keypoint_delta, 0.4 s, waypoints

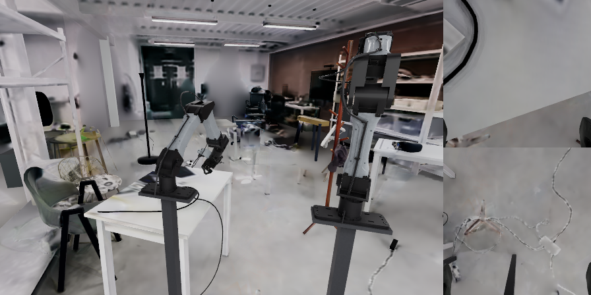R 512 102 866, 14 89 44, 95 0 -30, 98. L -71 498 1294, -30 78 55, 47 -38 80, 97. Camera 1425, 0 28 96, 100 0 0

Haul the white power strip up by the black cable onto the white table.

R500500500496499502505500499 L437405460586533467494493527
